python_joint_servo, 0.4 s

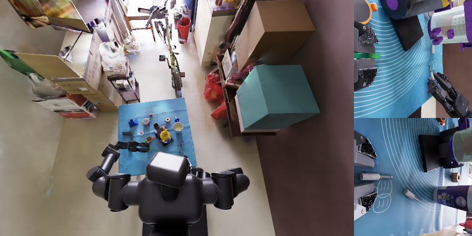R joints -13 -41 100 -96 -40 -22 -58, 199 -65 13, 76 28 -59, 34 -94 -1, 28. L joints -9 46 -37 -57 16 -37 -66, 288 223 47, -1 -84 -54, -100 2 0, 8. Camera 74 -34 1341, 35 0 -94, -2 -100 -1
right.servo_j([-0.229, -0.721, 1.754, -1.684, -0.692, -0.386, -1.009])
right.gripper.move(0.028)
left.servo_j([-0.165, 0.797, -0.651, -0.987, 0.272, -0.653, -1.152])
left.gripper.move(0.008)

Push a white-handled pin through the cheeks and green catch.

right.servo_j([-0.231, -0.722, 1.753, -1.680, -0.688, -0.386, -1.010])
right.gripper.move(0.000)
left.servo_j([-0.165, 0.798, -0.652, -0.987, 0.270, -0.648, -1.149])
left.gripper.move(0.000)
